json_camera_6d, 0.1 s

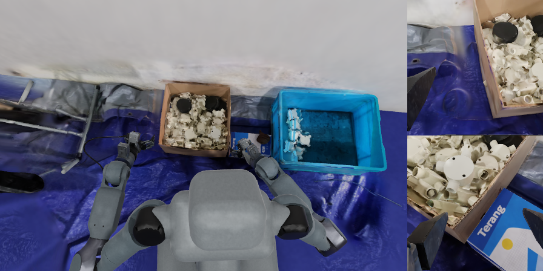R 171 43 1363, -35 -34 87, 84 -53 13, 77. L -292 -13 1254, 19 -55 81, 98 19 -10, 101. Camera 1552, -1 -30 -96
{"right": {"position": [0.171, 0.043, 1.363], "rotation": [-0.420, -0.773, -0.475, 0.836, -0.534, 0.129], "gripper": 0.077}, "left": {"position": [-0.292, -0.013, 1.254], "rotation": [0.102, -0.809, -0.578, 0.976, 0.193, -0.099], "gripper": 0.101}}

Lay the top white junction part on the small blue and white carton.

{"right": {"position": [0.140, 0.014, 1.379], "rotation": [-0.588, -0.698, -0.409, 0.707, -0.689, 0.159], "gripper": 0.077}, "left": {"position": [-0.292, -0.013, 1.254], "rotation": [0.102, -0.809, -0.578, 0.976, 0.193, -0.099], "gripper": 0.101}}
